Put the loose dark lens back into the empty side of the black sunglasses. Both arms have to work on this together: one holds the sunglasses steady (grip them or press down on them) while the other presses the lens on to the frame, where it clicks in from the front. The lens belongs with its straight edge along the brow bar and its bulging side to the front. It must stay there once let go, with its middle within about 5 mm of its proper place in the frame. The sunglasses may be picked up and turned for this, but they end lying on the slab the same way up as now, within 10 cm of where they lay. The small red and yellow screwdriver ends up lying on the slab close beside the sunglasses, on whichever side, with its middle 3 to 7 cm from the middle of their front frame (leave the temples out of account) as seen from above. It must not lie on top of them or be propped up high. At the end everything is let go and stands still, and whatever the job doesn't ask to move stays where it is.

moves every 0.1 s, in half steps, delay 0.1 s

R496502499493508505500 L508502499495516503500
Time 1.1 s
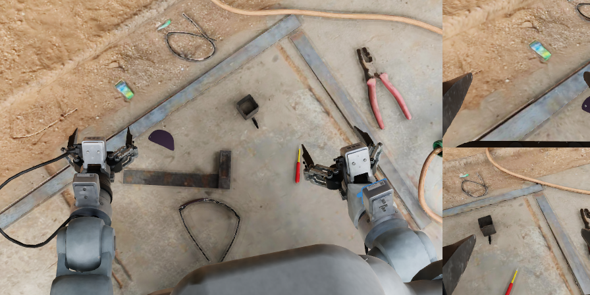C581 R553815307473559576594501533102e606737173 L443844319497558581600501504102e448763174

R490504498486518510500 L516504499493532505500
R483500503483520513500 L514500502493536507493
R481498505483520513500e486522512 L518502501493536507493
R485496505485520514500e497520518 L520506499493538507491
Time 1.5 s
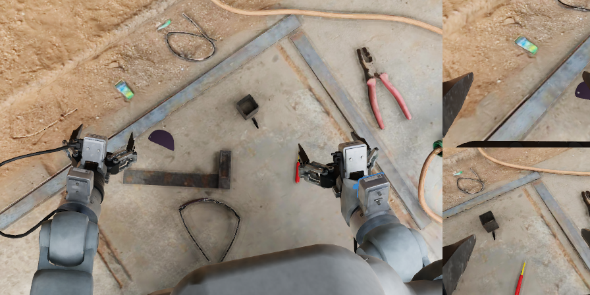C581 R551817306478566572597511520102e600740172 L447845319512562578598504482099e438762176

R479498502485518514500 L516508499490538508494
R481500503486520512500 L514506498490538508493
R481500505485520514500e479526515 L518504501493538507495
R481500503483520513500e492526523 L516506499493536507493
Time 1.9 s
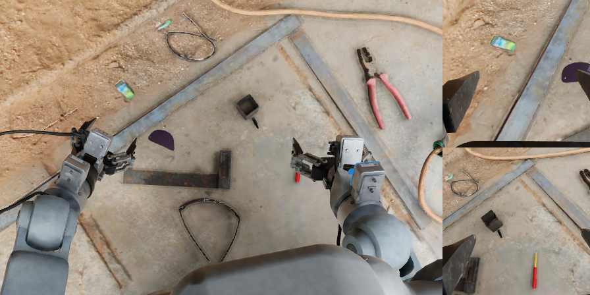C581 R549818306482573567598521503102e594745173 L452846318529568568589506455090e425759183

R483498503484518511500 L516504499493536507495
R479496504485518514500 L516504501493538507493
R485498505485520514500e467526517 L516504503493538507495
R489500506486522512500e478526523 L516506503493536507494
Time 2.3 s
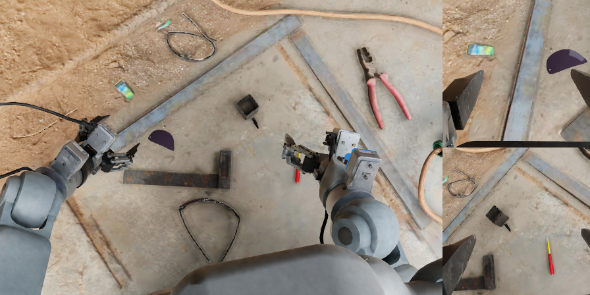C581 R545818305484579559594529486102e587750176 L456847318543573553573507432082e415756193

R485500505486518512500 L516506501493536507500
R477500502485518514500 L516506501492538509493
R483500503484522511500e460524521 L514504500492538509495
R480502501483522513493e477526528 L514502502493536507493
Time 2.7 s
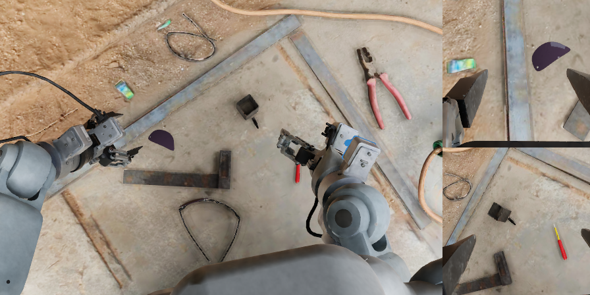C581 R542819305486585551588535468102e579755180 L461848317551578536551505414075e410755206

R477502502486518512493 L512506502491536507495
R476508498486518512489 L514506502491536507493
R472508497483520513493e504522535 L518504503493536507495
R471510493483520513488e510522536 L518504501493538507494
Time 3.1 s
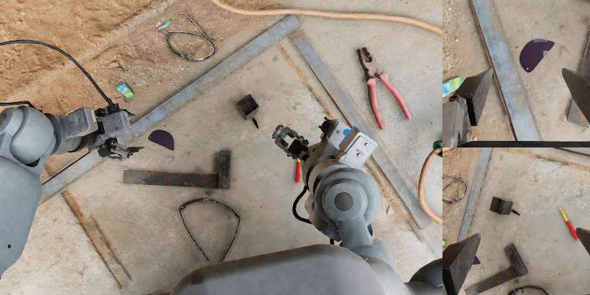C581 R538820304485589543578537450093e574760185 L464849316554582516526501404067e409754220

R468508495486518512490 L518504501493538507500
R464512488484518511482 L516506503493536507493
R460512487483520513487e503518531 L516506503491536507495
R458514485484520511478e511516532 L516506501491536507493
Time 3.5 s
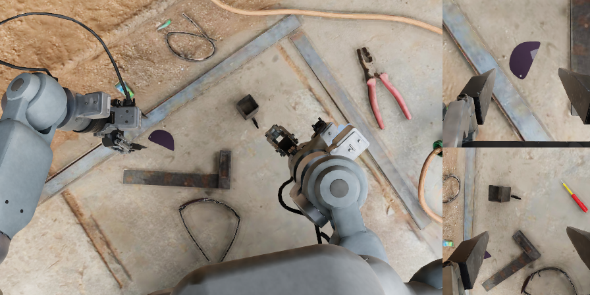C581 R530823301481593533564537432073e573763191 L469850314552585493495495400059e412753236

R456516482484518511484 L516506503493536507495e521482579
R450516481483518513475 L514510500493536507493e524478581
R456516482484518511482e506512525 L510512500493536507495
R471510489491510507489e524510526 L506510499495522505500
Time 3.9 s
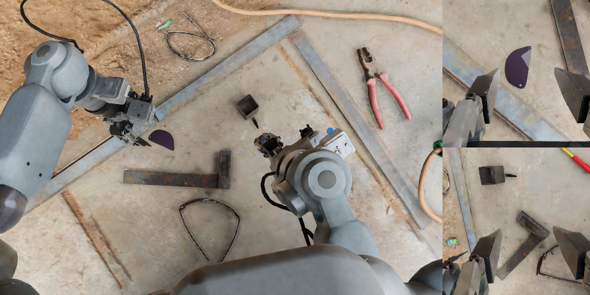C581 R523825298478594525552533421050e572765195 L472852314545586478473490404053e417751249

R483506493495506503482 L502518500495510503500
R483506493495506503485 L498526498497508504500e513488533
R483506493493504505490e528508525 L502526498498506502500e511486530
R487504494495504503500e547508533 L496520499497506504500
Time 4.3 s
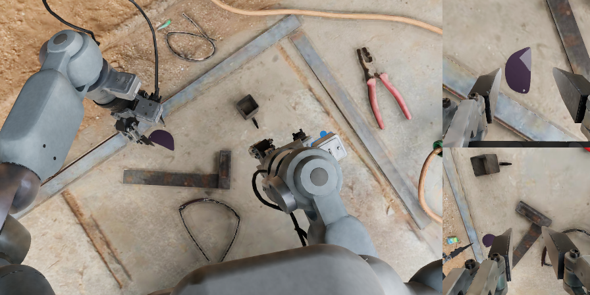C581 R518827296476595522546531417030e574767198 L474855314541587472464487407051e421750256

R494504499498502500500 L498518500498504502500
R487502496497502504500 L502516500500506500500
R488502498497504504500e534504526 L500516498
R490504496496504501500e547504534 L502514500500504502500e509490520
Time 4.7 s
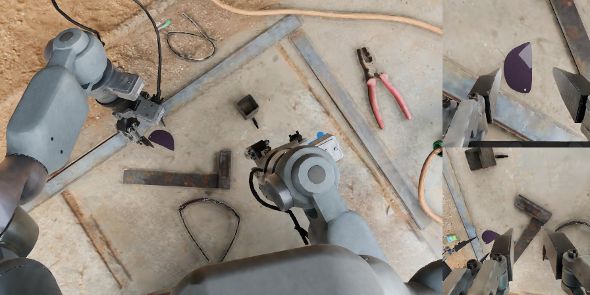C581 R516827295475595520543530414029e580768202 L473859314540587470461486409051e424749260

R496504499 L502512500e506486521
R494500499 L498506500
Re515500509 L498502498
Re515500509
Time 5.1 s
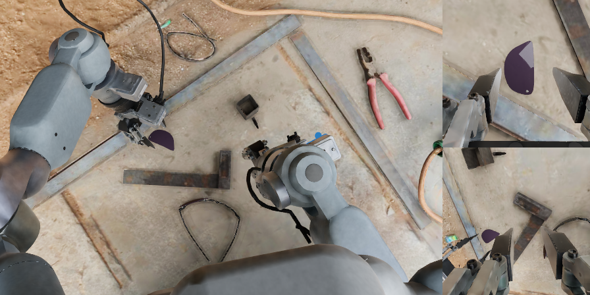C581 R516828295475595519542529414029e585768206 L474861314538587469460486409051e425748262

hold
hold
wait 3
R482506499499500504500e503500505
R441518490498502512500e509504520
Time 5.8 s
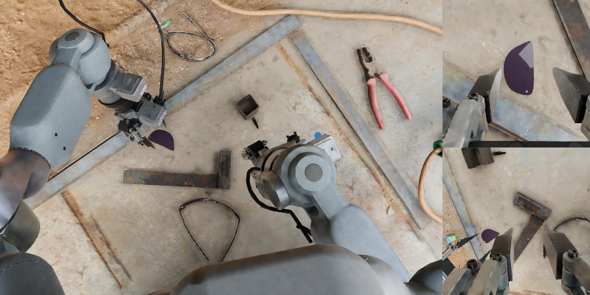C581 R515828295474595519541529414029e587768208 L474861313538587469460486409051e425748262

R403534475495502517500e518508540
R387554458491502517500e522508559
R402574446488504510500e525508569
R437590440487506502500e524506571
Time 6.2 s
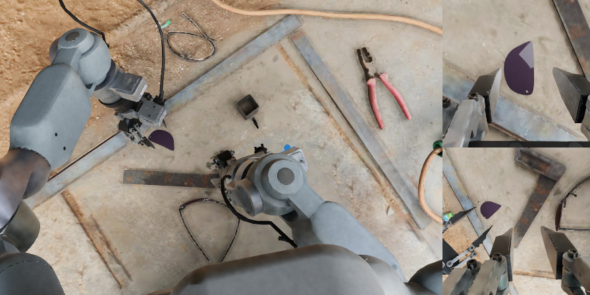C581 R495835290463592516534530411029e590770216 L474861313538587469460486410051e425748262

R477596445489508492500e523502565
R508586457494506487500e519500554
R512556476498502489500e512498535
R508524489e505500515
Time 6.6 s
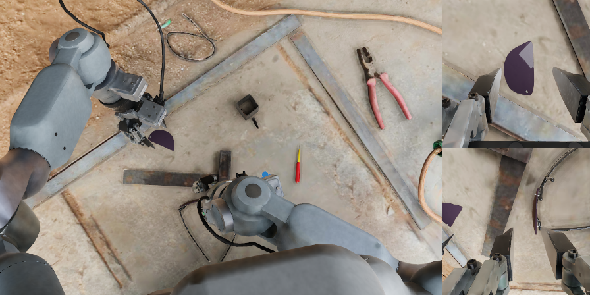C581 R490852280468594512529522407029e594770228 L474861313538587469460486410051e425748262

R502504500
R500500500
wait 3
R498506502 L500504502
R496512501 L501506504
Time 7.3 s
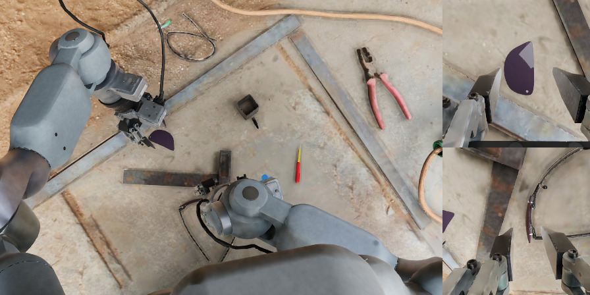C581 R491854279469594512530522407029e594770229 L474861314538587469460486409051e425748262

R496512501e484504477 L502506502
R496512501e480504472 L504506503
R498516498 L502508502e509492516
R500516498 L504508503e509490518
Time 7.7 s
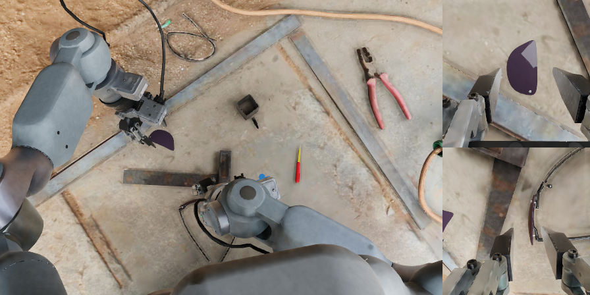C581 R490856280469594512530522407029e591771227 L474862314539587470460486409051e426747263

R498514502 L498508502
R496514501 L500508500
R498514502e486502485 L500508500
R497514504e485502483 L500506500
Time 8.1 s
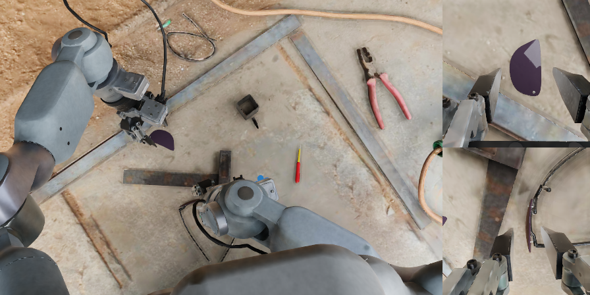C581 R489859280469594512530522407029e590771226 L474863315539587469460486409051e427746265

R498516500 L500506500
R498516500 L500508500
R498508500 L500508498e508494512
L500508498e508494514
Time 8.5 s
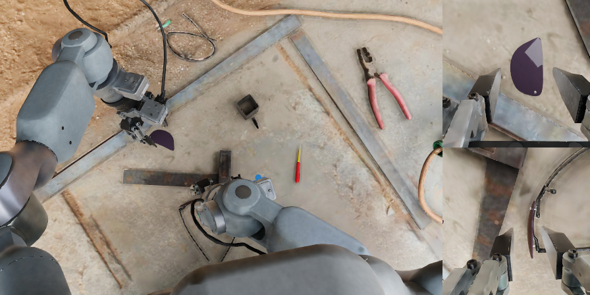C581 R489862280469594512530522407029e587772225 L475864315539587470460486409051e428747266

L496508499
L498506500
L502506500
L500506500
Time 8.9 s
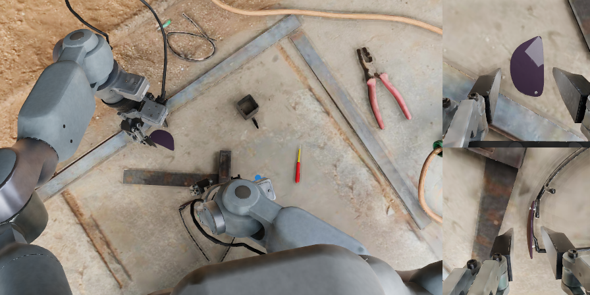C581 R488862280469594512530522407029e587772225 L474865315538587469460486409051e428746267

L500500500
hold
hold
hold
R500500500500500500471 L498502500500500500468
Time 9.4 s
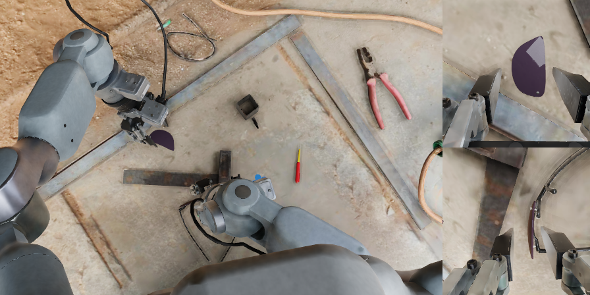C581 R488862280469594512530522407029e587772225 L475865315539587470460486409051e429746267

R500500500500500500471 L500502500500500500468
R500500500500500500482 L500502500500500500478
L500500500500500500487
L500500500500500500487
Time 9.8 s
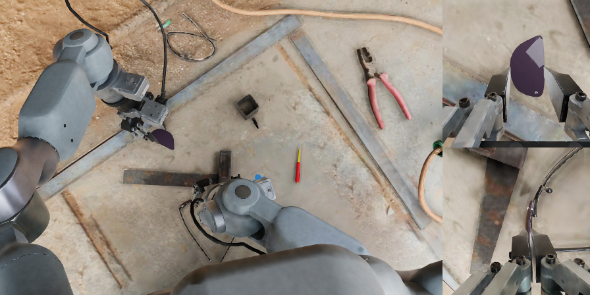C581 R488862280469594512530522407003e588772225 L474865315539587470460486409033e429746267

L500500500500500500487
R506474503504492503497 L500488500
R510450504507482505497 L500476498
R515448509513474506497 L506468501502502498490
R517458509515468509497 L514464502503504496490
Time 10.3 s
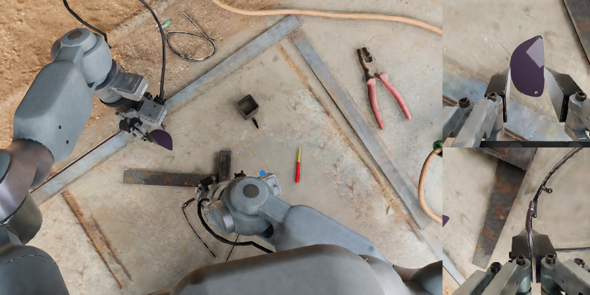C581 R490856281466593513537526411003e593770226 L474863314538587469460486409033e426745266

R520466512515466509497 L518460501505508497490
R520468512515466509497 L520460499507508495490
R518470511517466509497 L525458498507510493490
R520470512517466509497 L527458497509512493490e470476499
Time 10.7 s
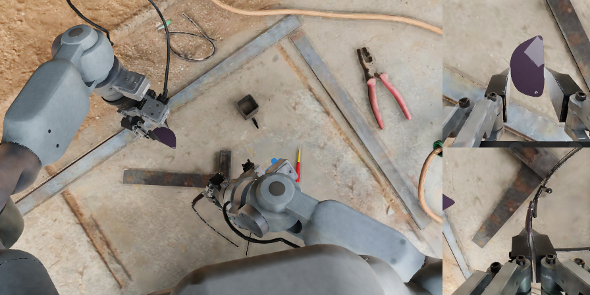C581 R495850283457589513556538426003e605766231 L477855314539587471455490411033e420743264

R521470510515464509497 L531456499509512493490e469474501
R521470510515466509497 L527458495509514495490
R520470512515466509497 L529458495509514495490
R521472508515466509498 L529458495509512493490
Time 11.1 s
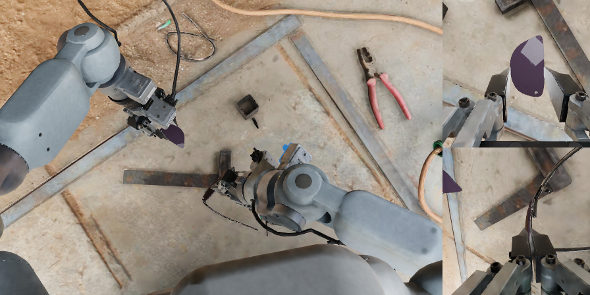C581 R499844285448585510570549447003e616759236 L482847313540587473448497415033e414739263

R522472512515466509497 L529456497509512493490
R523474510515466509497 L527458497509514493490
R522474514517466509497 L531456499511514494490
R523476510515466509497 L529458497511512494490
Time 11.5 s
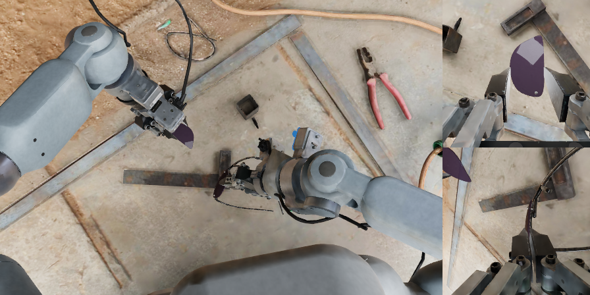C581 R504839286440580505576559472003e625752242 L487838312541587475440505420033e411736262

R525480510515466507498 L531460497509512493490e485478504
R526484513515466507498 L531460497509514493490e486478508
R524486512515466509498 L527462497511514494490
R526488513515468509498e524458551 L527466495509514493490
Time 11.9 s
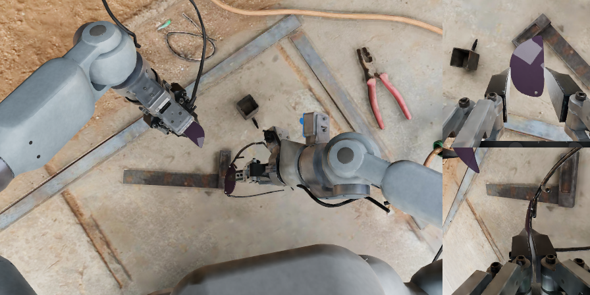C581 R508834288435576497576565499003e631745248 L493830311543587477434513426033e408733262

R526492513515468507497e523454557 L528466493509514493490
R529494511515466505498 L529466495509512493490
R525494510515466507498 L529466495509512493490
R526496513515466507498 L529466499511514494490
